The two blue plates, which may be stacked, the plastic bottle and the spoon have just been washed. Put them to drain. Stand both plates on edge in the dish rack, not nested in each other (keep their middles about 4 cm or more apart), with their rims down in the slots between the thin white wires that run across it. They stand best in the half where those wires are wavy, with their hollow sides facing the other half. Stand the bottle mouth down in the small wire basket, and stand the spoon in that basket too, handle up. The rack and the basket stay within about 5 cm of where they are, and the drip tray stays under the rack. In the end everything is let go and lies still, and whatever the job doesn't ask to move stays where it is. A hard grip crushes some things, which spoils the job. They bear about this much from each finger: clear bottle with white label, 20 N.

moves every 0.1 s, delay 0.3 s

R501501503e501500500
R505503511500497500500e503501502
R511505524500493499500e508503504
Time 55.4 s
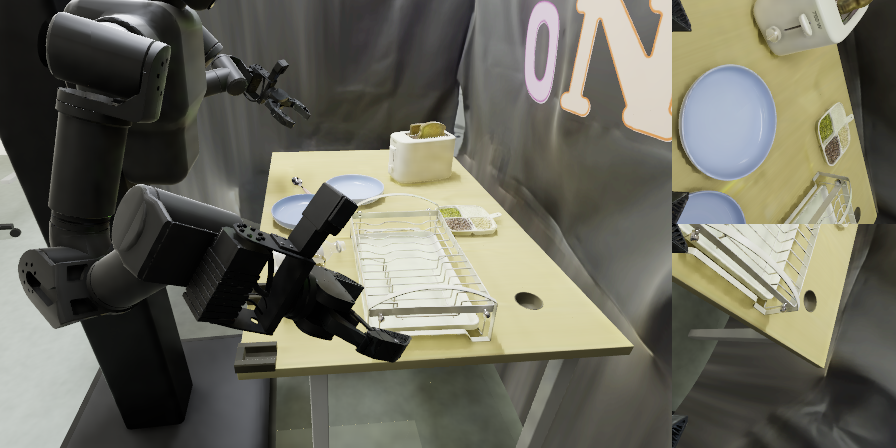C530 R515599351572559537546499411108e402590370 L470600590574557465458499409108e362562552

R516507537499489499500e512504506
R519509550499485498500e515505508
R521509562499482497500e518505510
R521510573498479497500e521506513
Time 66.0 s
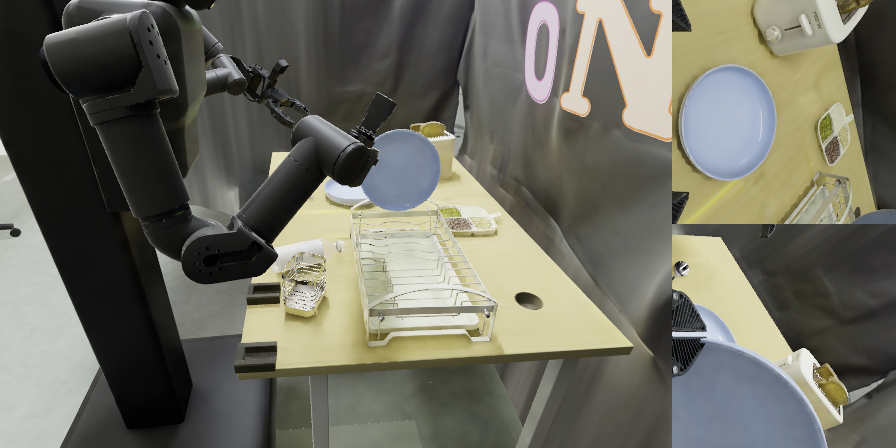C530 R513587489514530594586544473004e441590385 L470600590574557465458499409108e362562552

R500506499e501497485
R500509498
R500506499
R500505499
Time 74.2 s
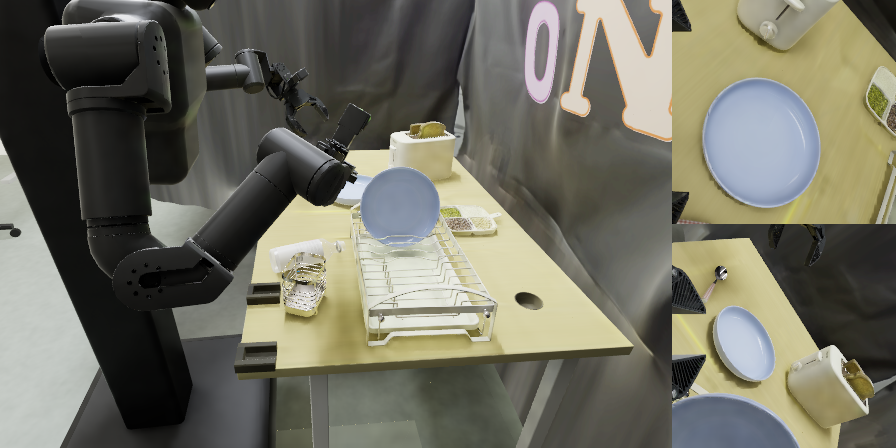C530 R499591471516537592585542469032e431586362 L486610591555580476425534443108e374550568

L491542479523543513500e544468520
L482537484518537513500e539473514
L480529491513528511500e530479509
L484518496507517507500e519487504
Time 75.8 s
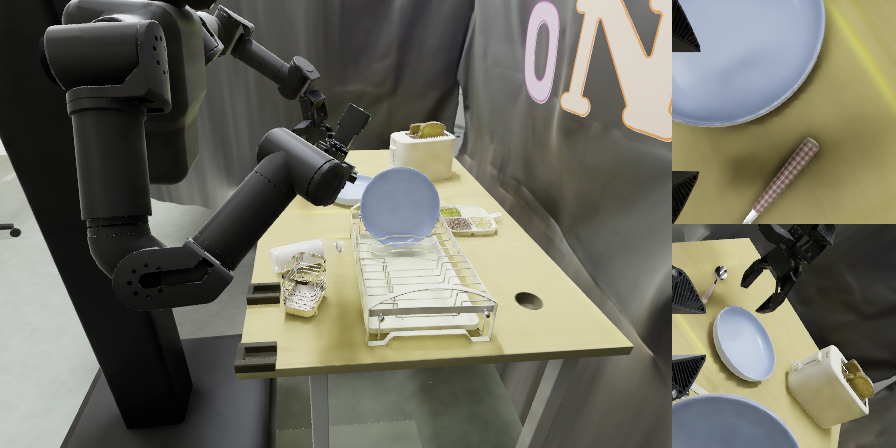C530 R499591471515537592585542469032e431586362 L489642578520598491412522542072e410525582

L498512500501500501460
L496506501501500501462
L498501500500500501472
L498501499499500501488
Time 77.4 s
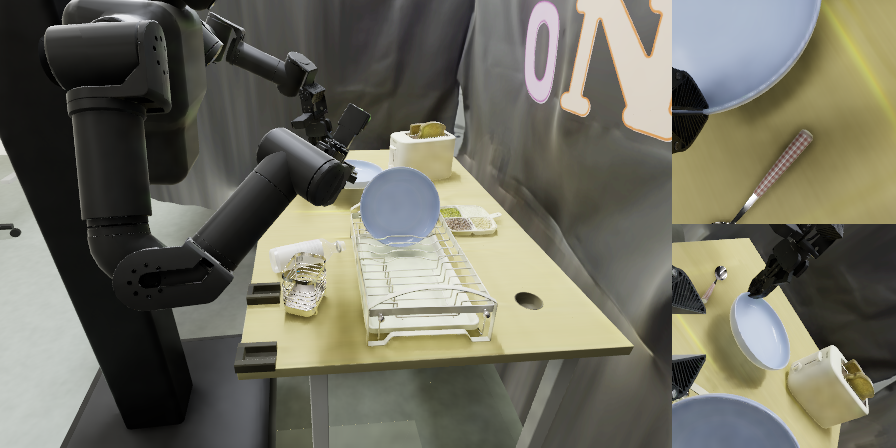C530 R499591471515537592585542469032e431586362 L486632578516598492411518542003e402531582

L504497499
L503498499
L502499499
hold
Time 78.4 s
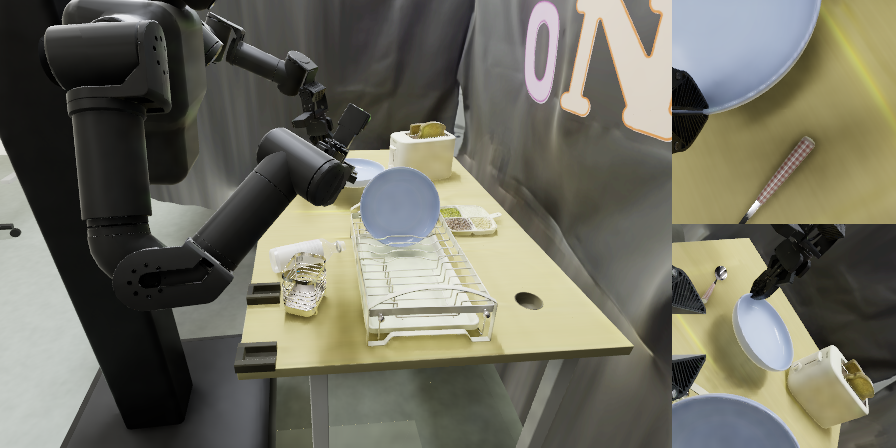C530 R499591471515537592585542469032e431586362 L486631577514599493412516545003e404529582

L502484484508515511497
L500485485507515512497
L500485485507516512497
L502485486507515512497
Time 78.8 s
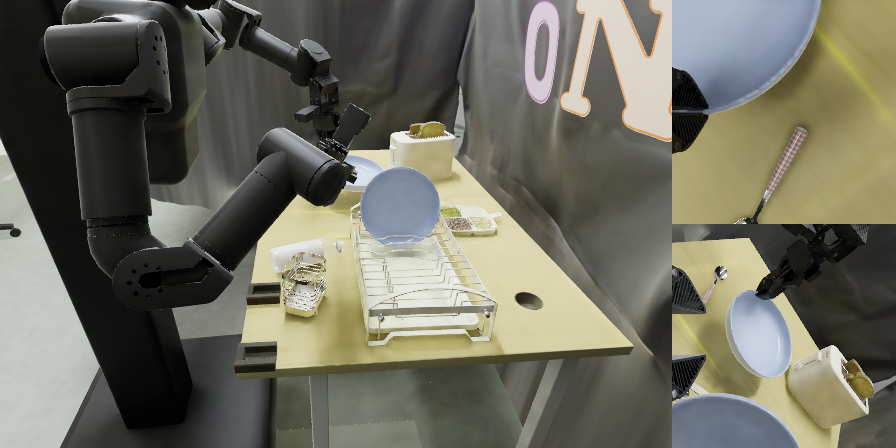C530 R499591471515537592585542469032e431586362 L489623570501600504423499564003e417518581

L502485486506515513497
L502484486506515513497
L503484487506515512497
L503484486506515512497
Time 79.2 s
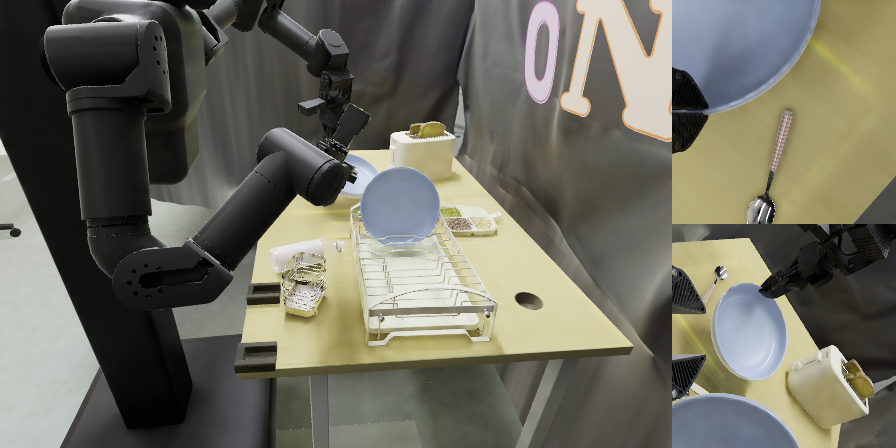C530 R499591471515537592585542469032e431586362 L489616563485598514440480578003e433507576

L504484486506514512497
L504484485505514513497
L504485485504514513497
L504485486504514514497
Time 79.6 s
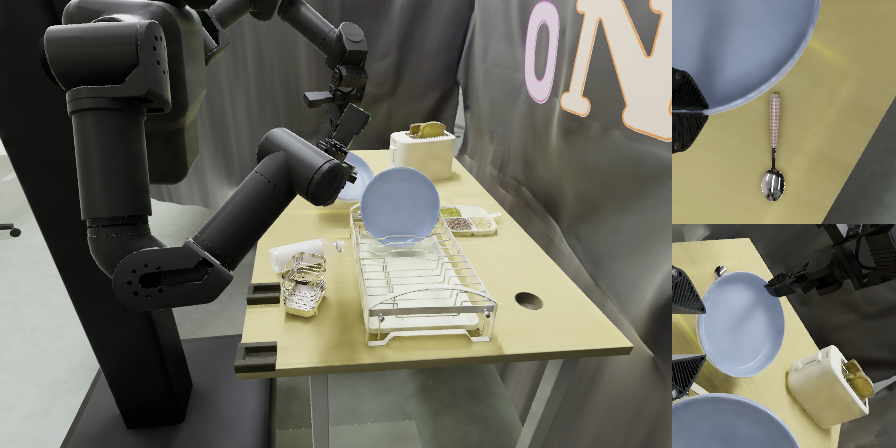C530 R499591471515537592585542469032e431586362 L490609557473593526462465586003e449501566

L503484486503513515497
L504485486503513515497
L503493492502507508497
L501500498501502502497
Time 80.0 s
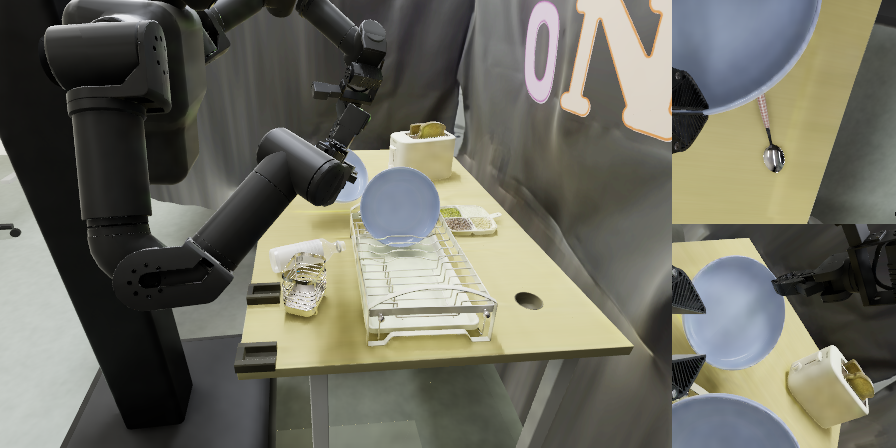C530 R499591471515537592585542469032e431586362 L491602551461584537488456589003e461500555

L499501502
L499501502
L499501502
L499501502
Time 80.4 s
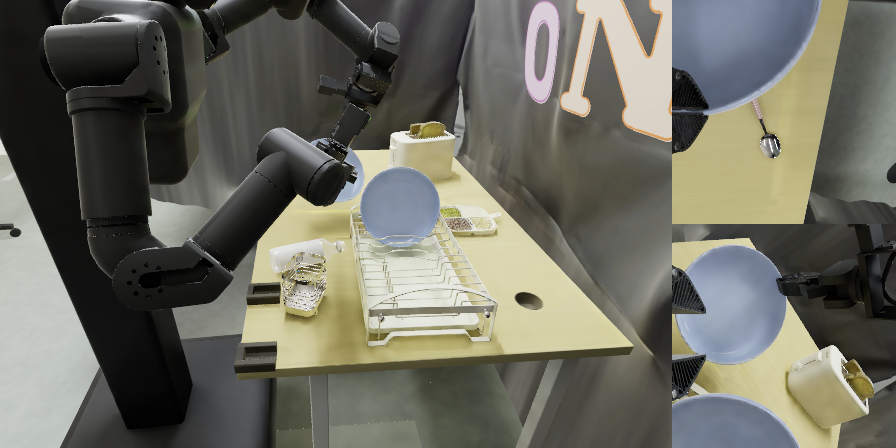C530 R499591471515537592585542469032e431586362 L492600549458581541497454588003e467501549

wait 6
R499498503e503500501
R498495510501497498500e508499503
R496489520502494496500e516498505
R494485530502491494500e524496508
R490482538502489492500e531494510
R486481543501487491500e536491511
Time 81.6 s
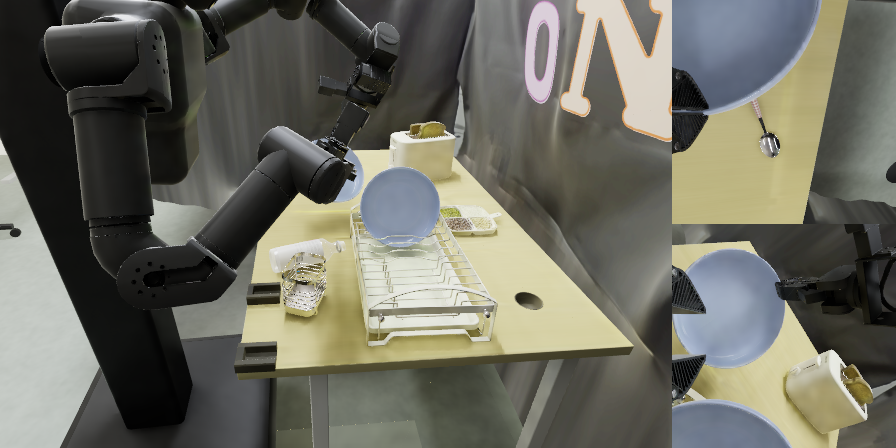C530 R498589475513535593587541472032e434585363 L492600549458581541497453588003e467501549

R481483545501485489500e540487512
R477486545500483487500e542483512
R472494542498482487500e543479513
R471500538496482486500e544474513
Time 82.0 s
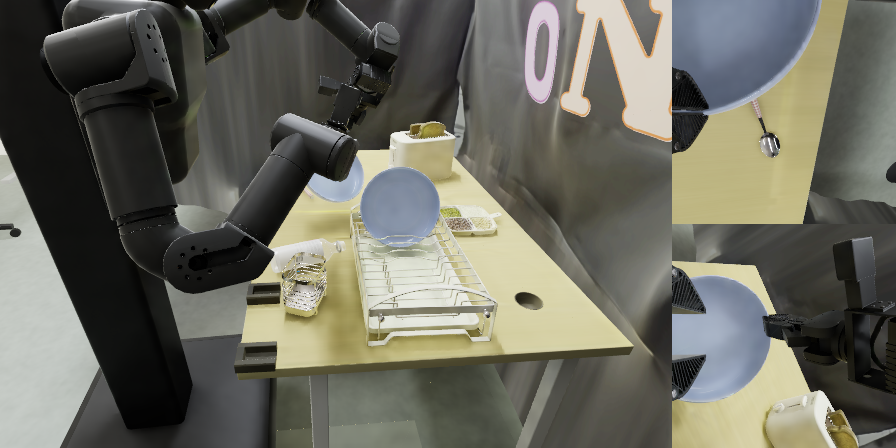C530 R493581491501532595595530489032e447581367 L492600549458581541497453588003e467501549

R470507532494482485500e543471513
R472515524493482485500e540468512
R476522516492483485500e536465511
R482529507490484485500e533464509
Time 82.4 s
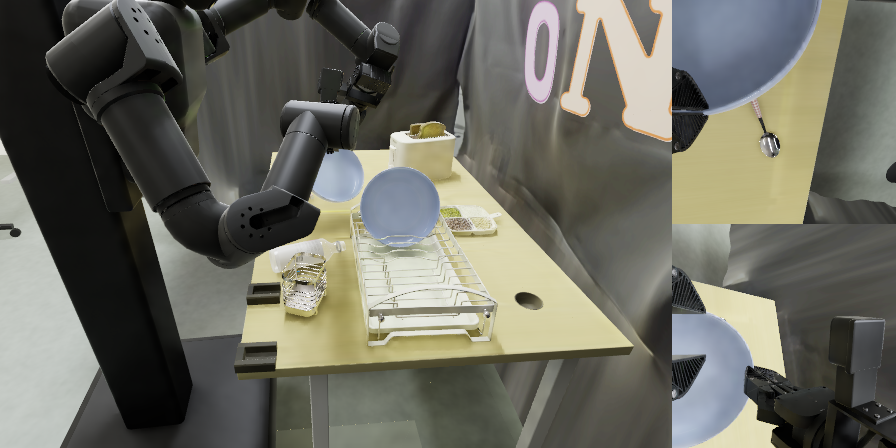C530 R482581507484538591599512512032e462572372 L492600549458581541497453588003e467501549

R488532500489486485500e529463508
R495533494489488486500e525465507
R500533489490489488500e520467505
R505530486491491489500e516471503
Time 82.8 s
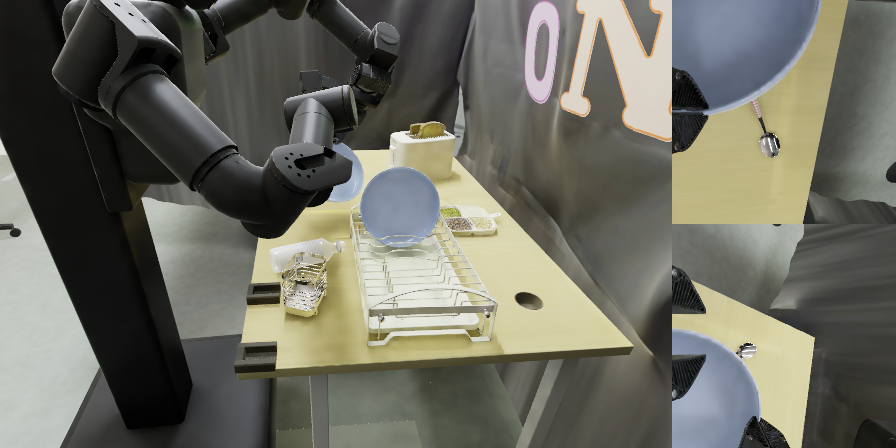C530 R473591511474553581594495534032e475560375 L492600549458581541497453588003e467501549

R508525485492493491500e512475502
R507518487494495494500e508481502
R506511492496497496500e505488501
R504505496498499498500e502495501
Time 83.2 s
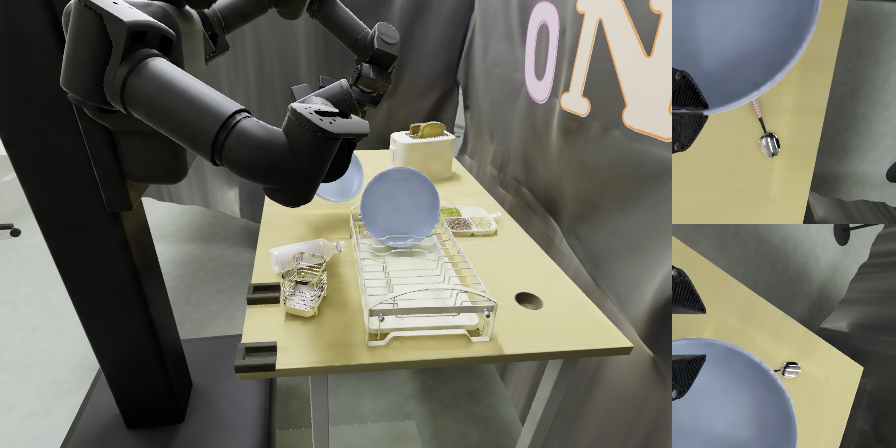C530 R473603507472566570587487547032e482549377 L492600549458581541497453588003e467501549

R502501499
hold
hold
hold
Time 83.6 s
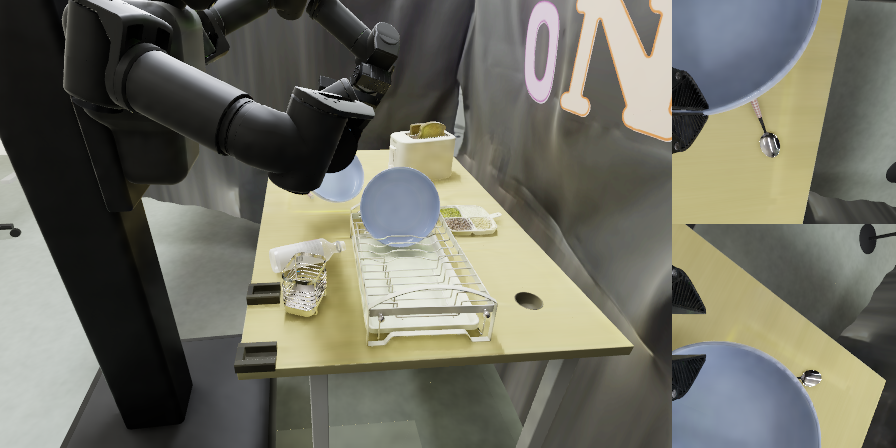C530 R475605505473569567586486549032e483545378 L492600549458581541497453588003e467501549

R500505504
R498508508
R496510510
R496509509
R496508507
R497507507
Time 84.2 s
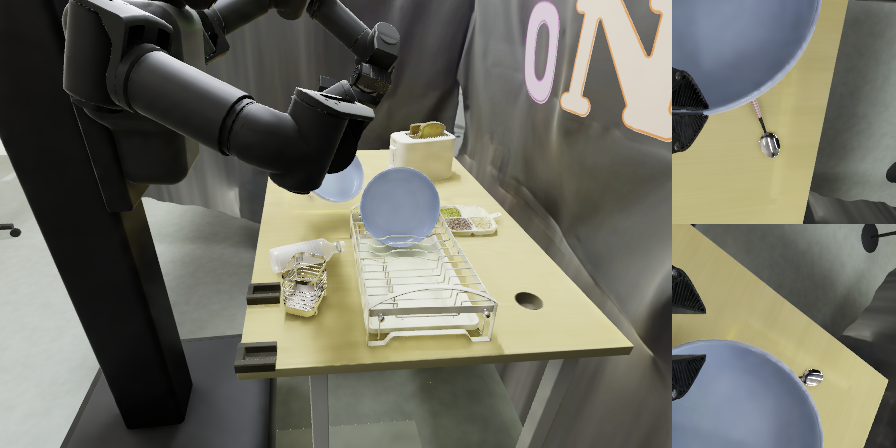C530 R474608507473570567586486549032e484546380 L492600549458581541497453588003e467501549

R497507507
R498506506
R497505505
R498505505
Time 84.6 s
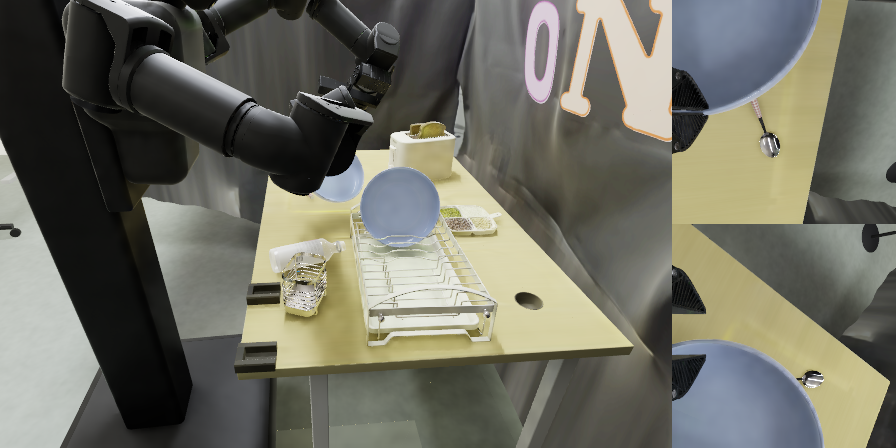C530 R474611510473570567586486549032e483548382 L492600549458581541497453588003e467501549

R498505505
R498504504
R498503504
R498503504
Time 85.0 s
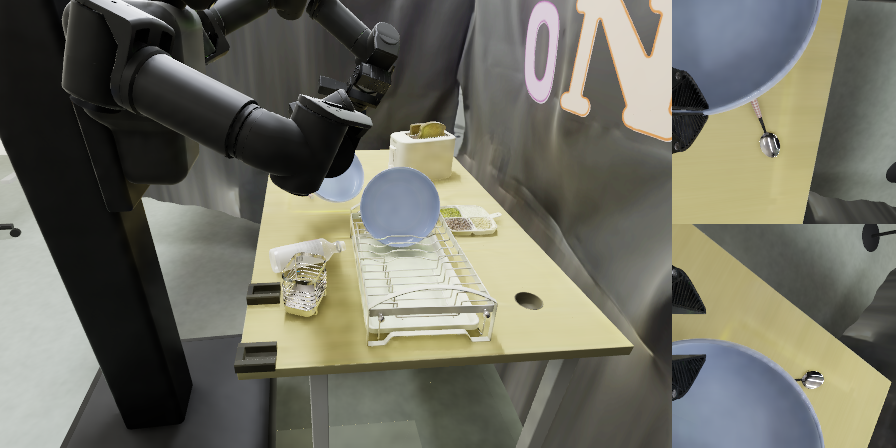C530 R473613511473570567586486549032e483549384 L492600549458581541497453588003e467501549

R499503503
R499503503
R499503503
R498504504
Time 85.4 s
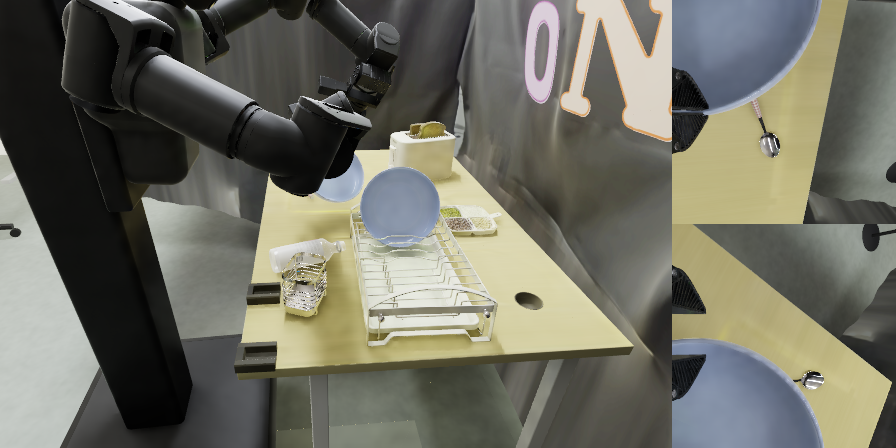C530 R472614513473570567586486549032e483550386 L492600549458581541497453588003e467501549

R498504504
R498504504
R498504503
R498503503
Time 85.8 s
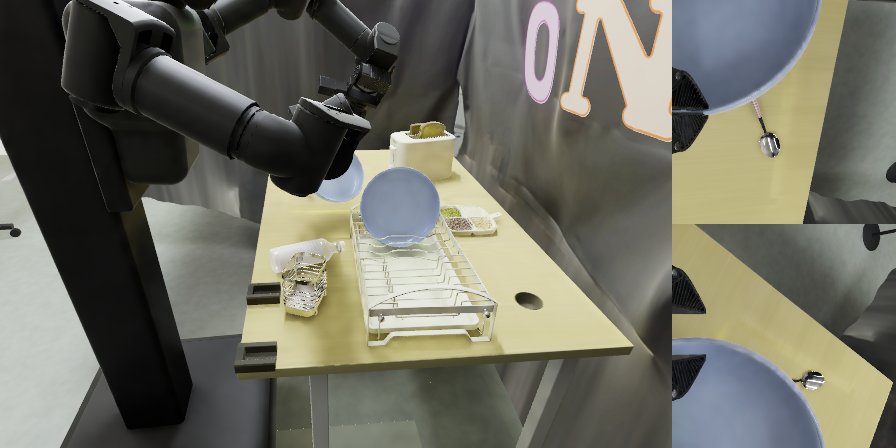C530 R472615514473570567586486549032e483551387 L492600549458581541497453588003e467501549

R499502502500500500468
R500500501500500500468
R500500500500500500478
hold
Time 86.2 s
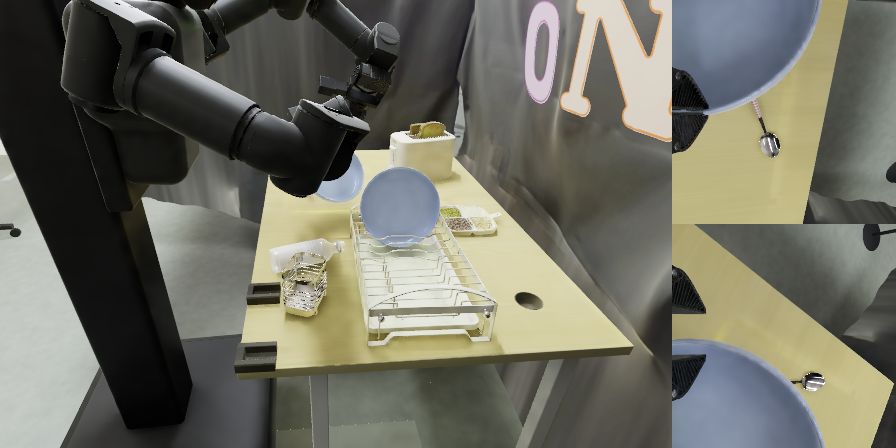C530 R471616515473570567586486549023e483552388 L492600549458581541497453588003e467501549

hold
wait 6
L500500500500500500530
L500500500500500500530
L500500500500500500525
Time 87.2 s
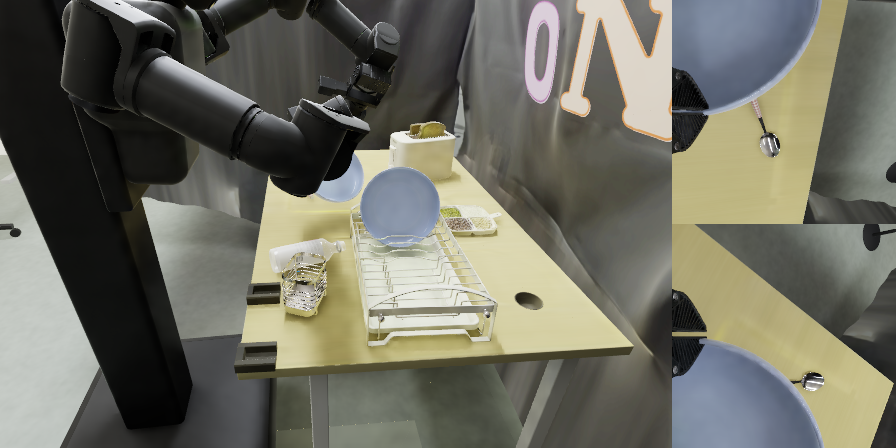C530 R471616515473570567586486549004e483552388 L491600549458581541497453588003e467501549

L500500500500500500510
hold
hold
hold
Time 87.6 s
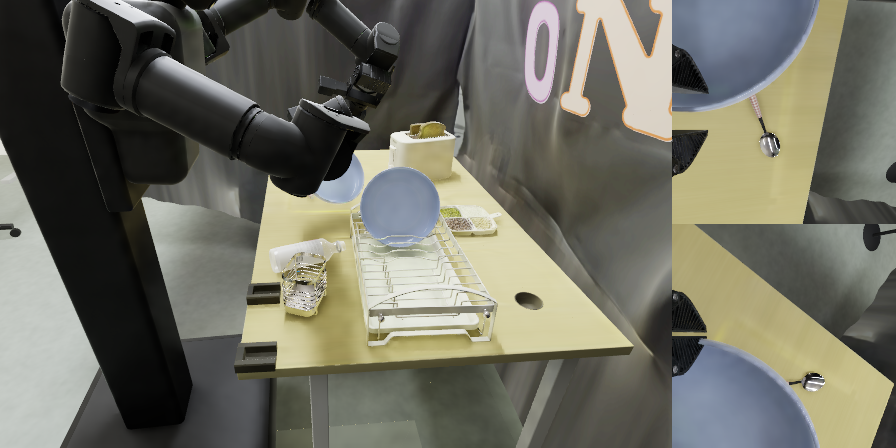C530 R471616515473570567586486549004e483552388 L492600549458581541497453588031e467501549

hold
L505492496
L509484492
L511473509
L509466530
L507464542
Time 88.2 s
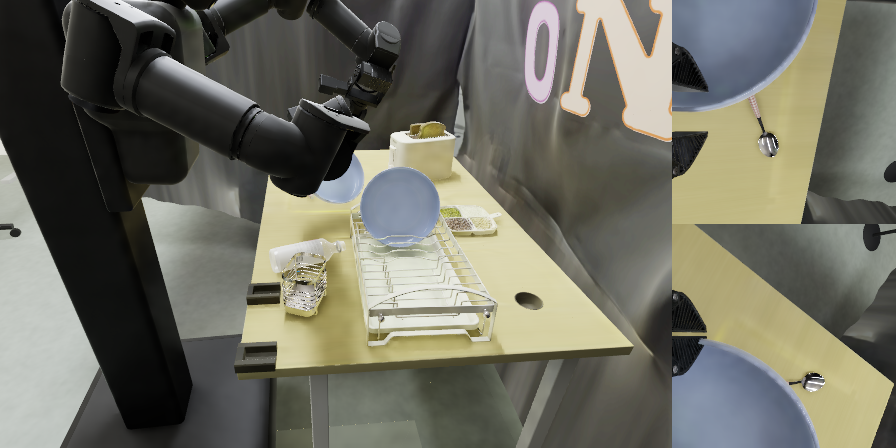C530 R471616515473570567586486549004e483552388 L493597547457581541497454589032e466500549

L506465542
L504479525e498493499
L502493508e501495496
L501498500
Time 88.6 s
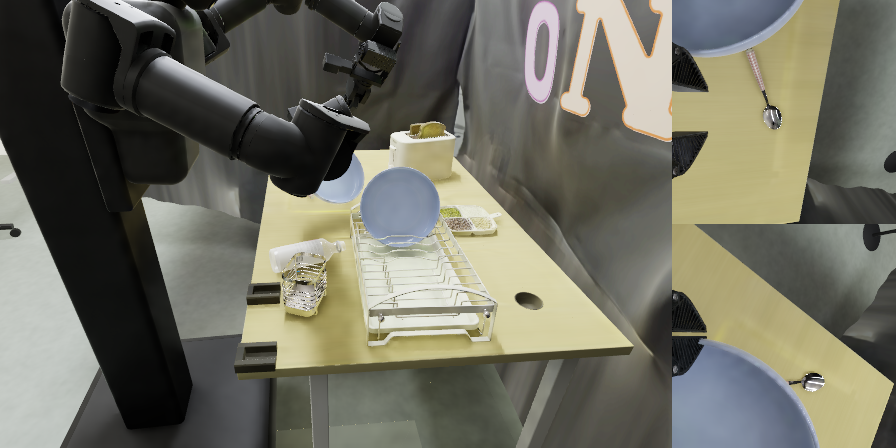C530 R471616515473570567586486549004e483552388 L495583561457580541498454589032e465498550

hold
hold
R498495498501501501498
R495490496501503501498
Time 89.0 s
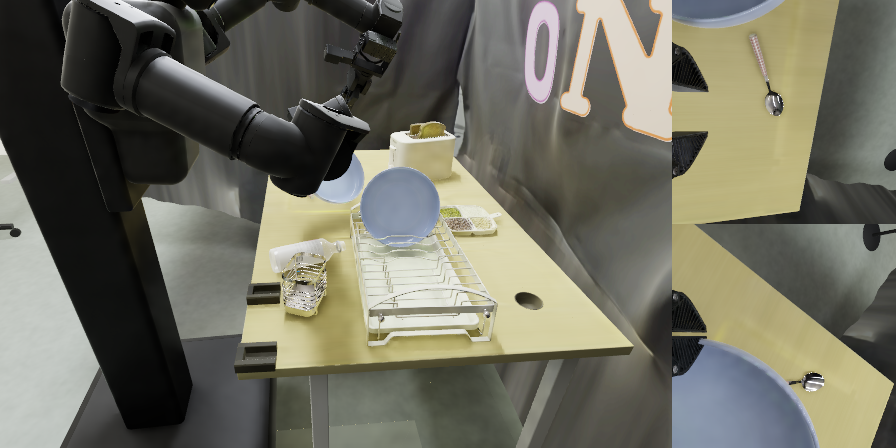C530 R471616515473570567586486549004e483552388 L496582563458581541497454589032e464496550

R494487495501504501498
R492486495501503502498
R494487494501503502498
R494487494502503502498
R494487495502503502498
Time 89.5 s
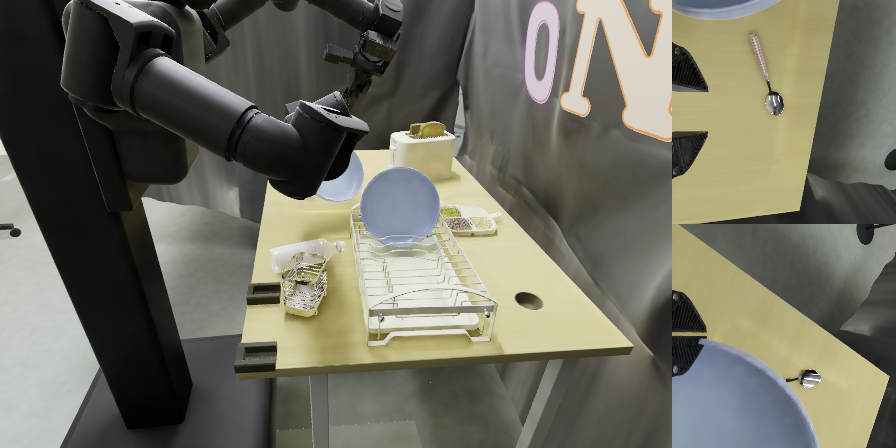C530 R469612513475568568588487545004e482552385 L496582563458581541497453588032e464496550

R494487495501503502498
R494486495501503501498
R495486494501504501498
R495487494501504502498
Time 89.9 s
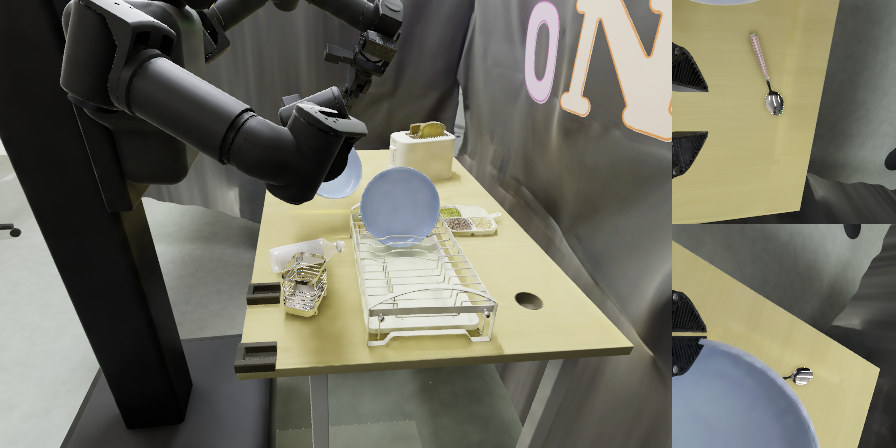C530 R467607510476567571591490541004e482552381 L496582563458581541497453588032e464496550

R495486494502503502498
R496486494502503502498
R496487494501503502498
R496487494501503501498
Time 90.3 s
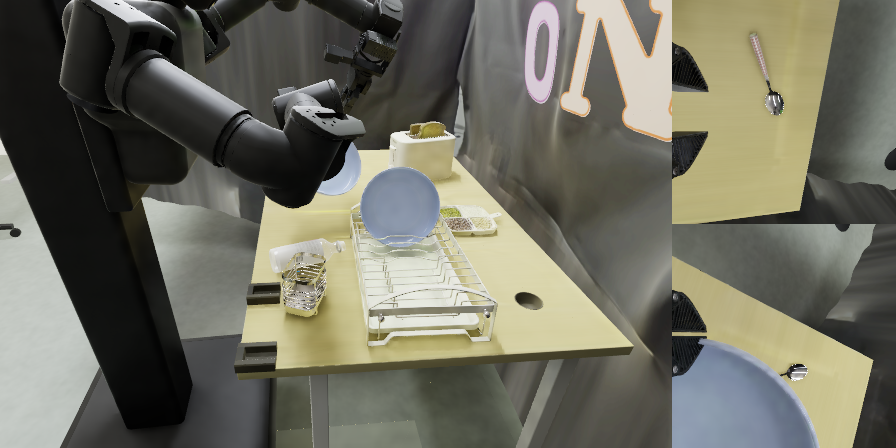C530 R465602508478565573593491536004e481551378 L496582563458581541497453588032e464496550

R495486495502504501498
R498487494502504502498
R500487493501503502498
R503487493501504502498
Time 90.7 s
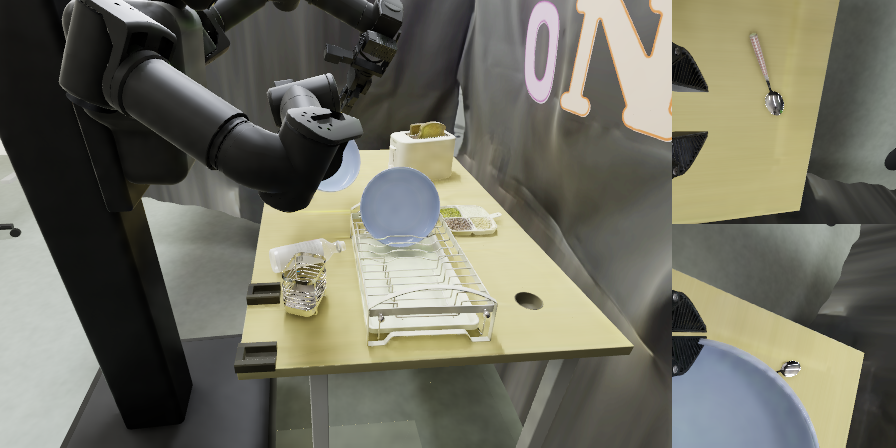C530 R464597506481563575595493530004e480551374 L496582563458581541497453588032e464496550

R502486493502504502498
R502486493502504502498
R502487493502503502498
R502486493502503502498
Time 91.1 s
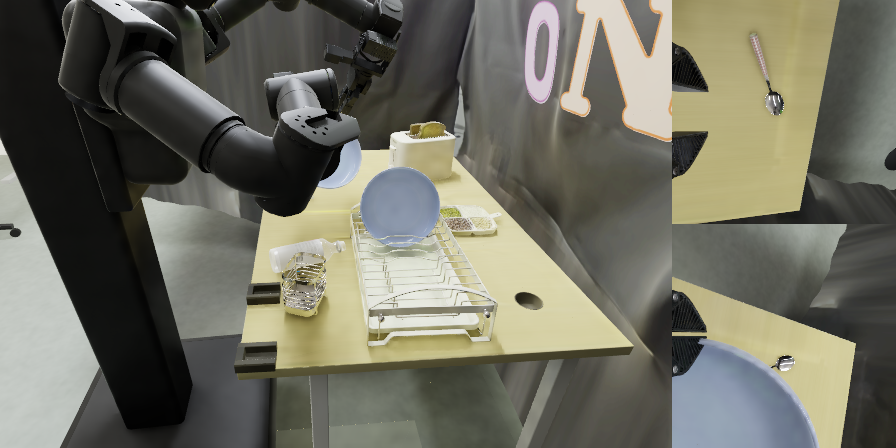C530 R464591503482561577597496525004e479551371 L496582563458581541497453588032e464496550

R502487493501504502498
R504488493501504502498
R506488493502503502498
R508489493502503502498
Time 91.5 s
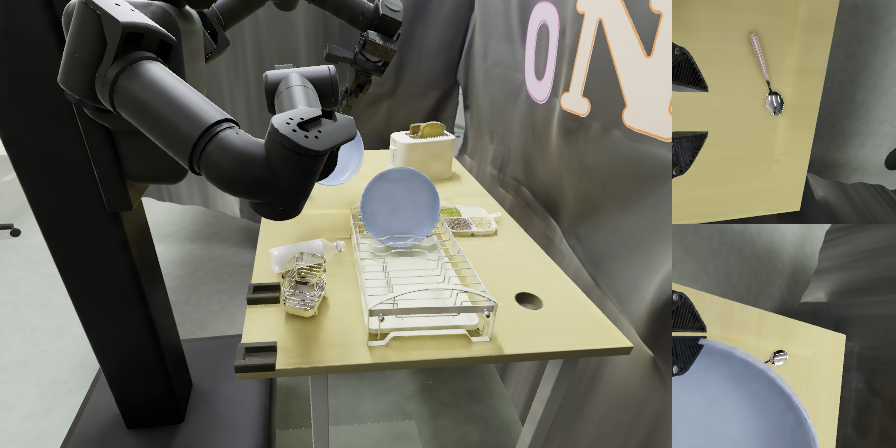C530 R465586500484559579598499520004e477551367 L496582563458581541497453588032e464496550

R507488494502503502498
R507488494502503502498
R508488493502504502498
R508489493502504502498
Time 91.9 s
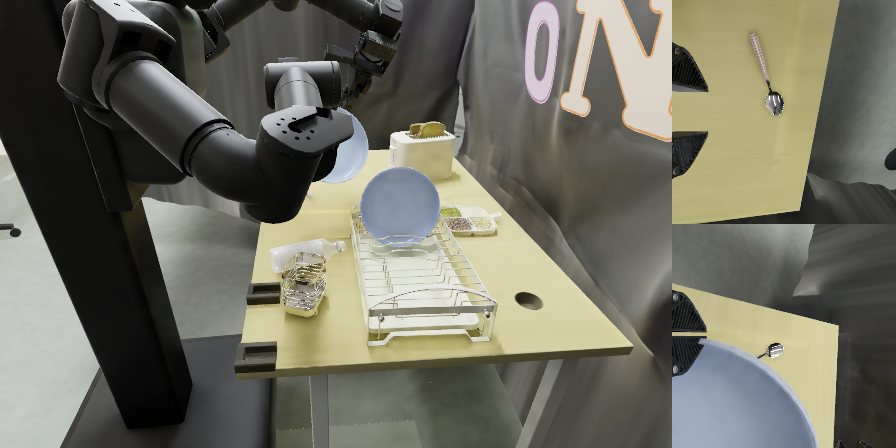C530 R468582497486557581599502516004e476550363 L496582563458581541497453588032e464496550

R508489494502503502498
R508489494501503502498
R508488493501503502498
R510489493502503501498
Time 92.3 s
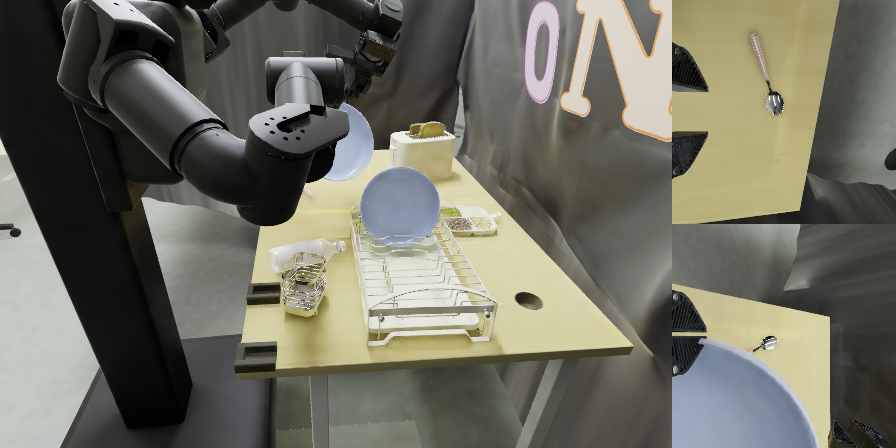C530 R471578494488555583599504511004e474548359 L496582563458581541497453588032e464496550

R510489493502503501498
R508489493502503502498
R509489494502503502498
R509489494501503502498
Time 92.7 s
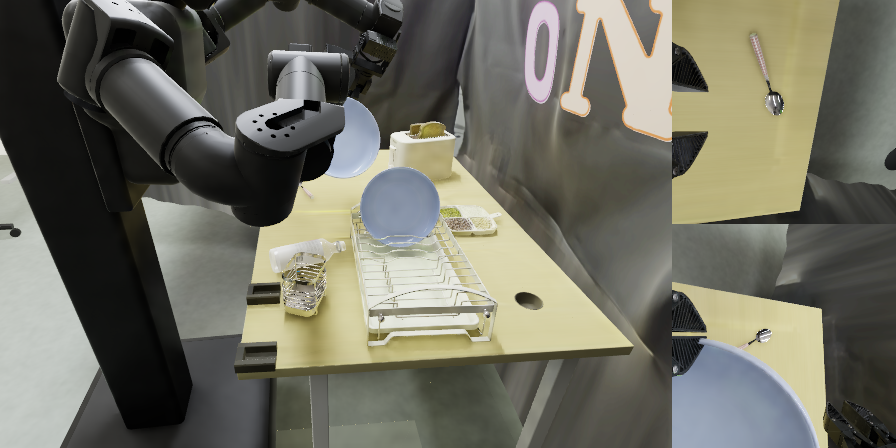C530 R474574491490553584599507507004e473546356 L496582563458581541497453588032e464496550

R509489493501503502498
R512490493502504502498
R513492493502504502498
R512493493502504503498
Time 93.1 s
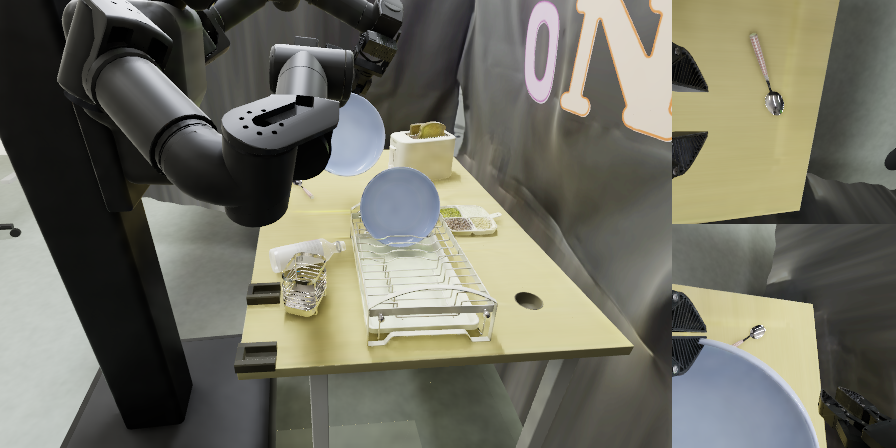C530 R477570488491552585599510504004e471545352 L496582563458581541497453588032e464496550

R511492493502504503498
R511492492502504503498
R512492493502504502498
R512493493502504502498
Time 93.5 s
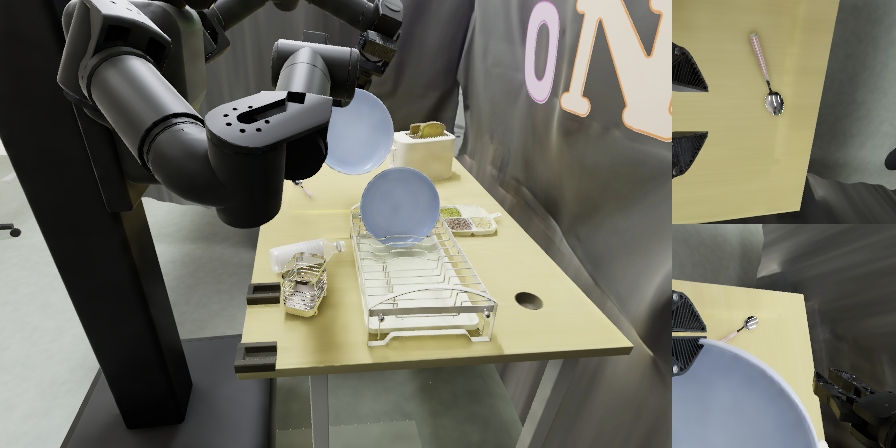C530 R481567485494549587599514498004e469543349 L496582563458581541497453588032e464496550

R510494494502503503498
R512498494502504503498
R514501494502504503498
R514503494502504503498
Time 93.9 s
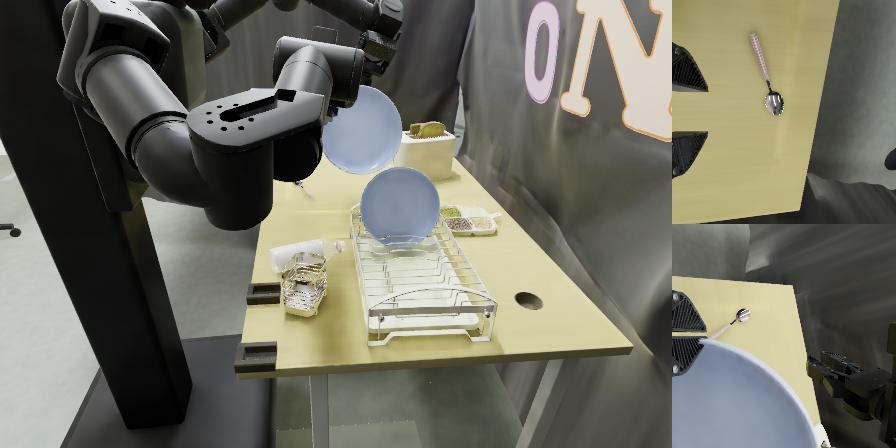C530 R485564482497547588598518494004e467542346 L496582563458581541497453588032e464496550

R514503494503504503498
R514503494503504504498
R514504493502504504498
R514503494502504503498
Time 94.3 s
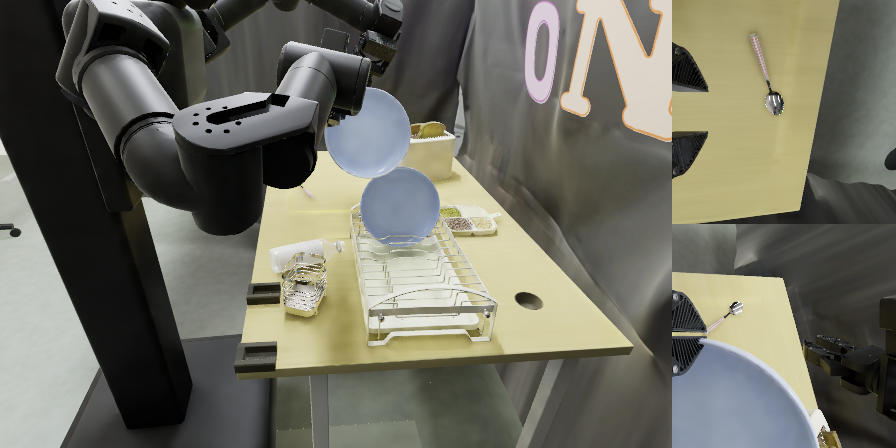C530 R491564480500544590597522489004e465542343 L496582563458581541497453588032e464496550

R509502496502503502498
R509505497502503502498
R510508497502503503498
R511511497502503503498
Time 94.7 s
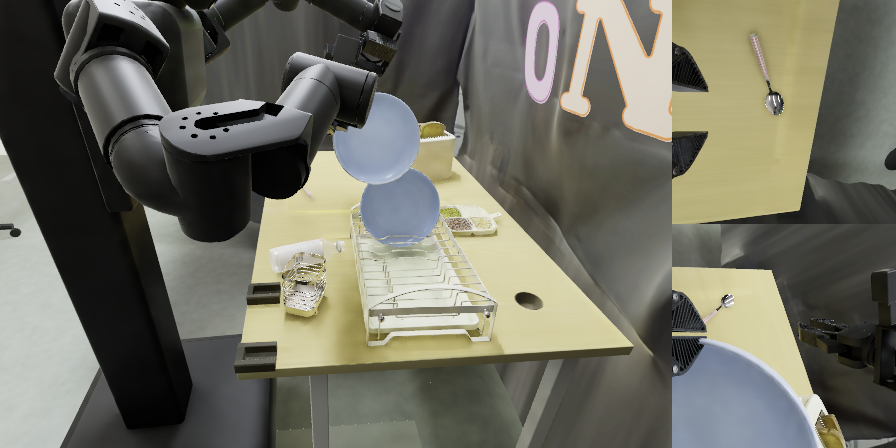C530 R495566477503541591595527485004e462543341 L496582563458581541497453588032e464496550

R511511497502503503498
R511511497502503503498
R511511497502503503498
R510511497502502503498
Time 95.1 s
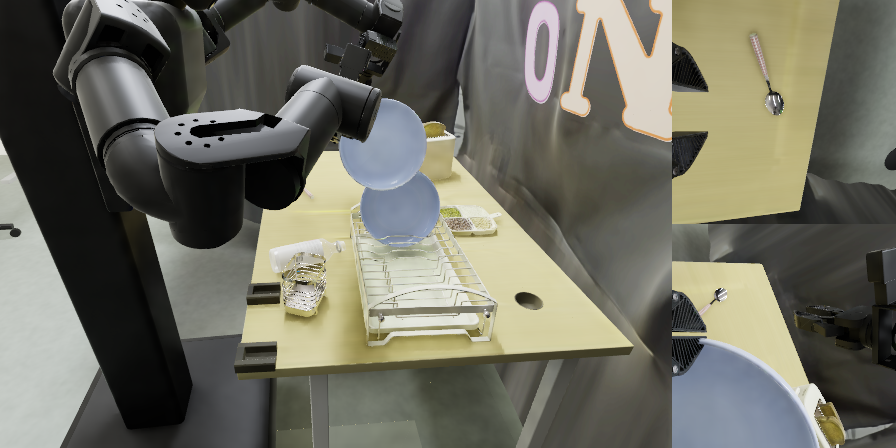C530 R500569476505539592594531482004e460545341 L496582563458581541497453588032e464496550

R510511497502502503498
R511511497502503503498
R510512498501503502498
R509512498501502502498
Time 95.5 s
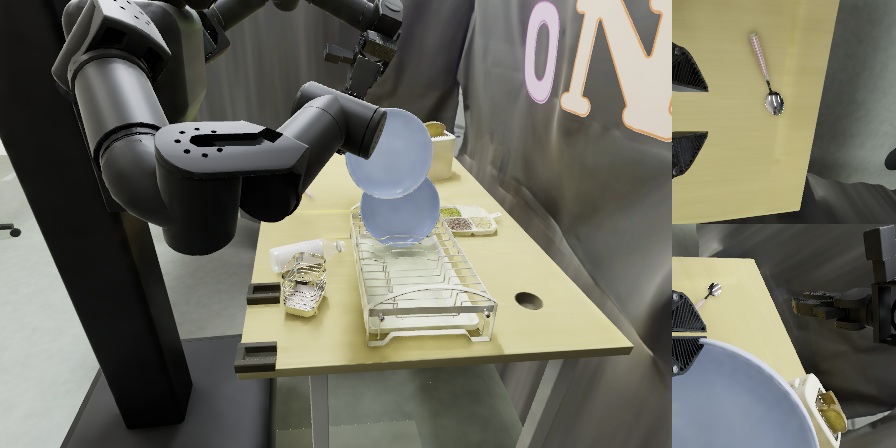C530 R504572475507536593592535480004e459547340 L496582563458581541497453588032e464496550

R508511499502502503498
R509512498502503503498
R509513498502502503498
R509512499502502502498
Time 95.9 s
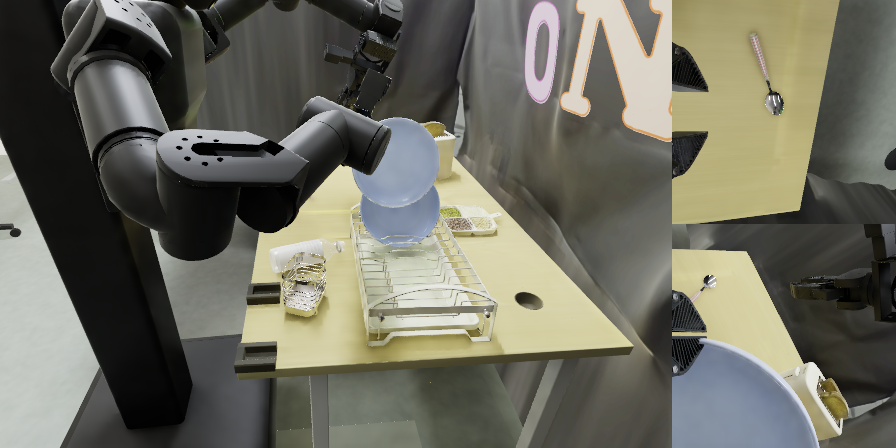C530 R508577473509535593590538477004e458548341 L496582563458581541497453588032e464496550

R509511499502502502498
R504507500
R502508499501501501498
R501509500502501500498
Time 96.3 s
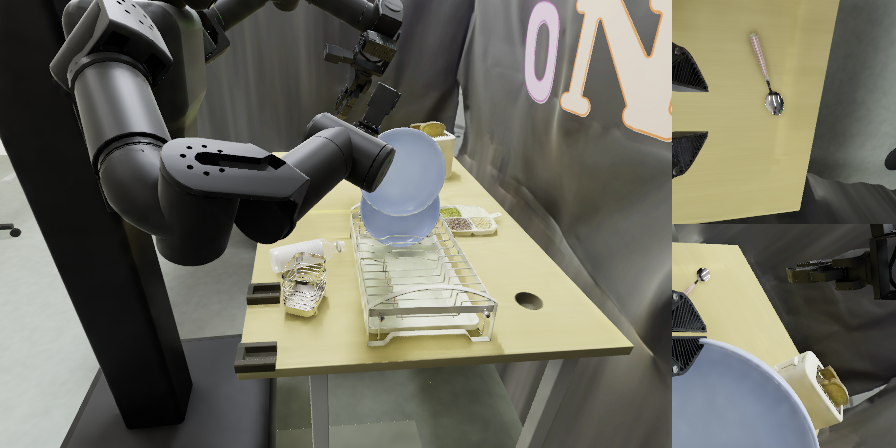C530 R512581472511532594588541475004e457551341 L496582563458581541497453588032e464496550

R500512499
R499511499502500501498
R500508499
R500509499
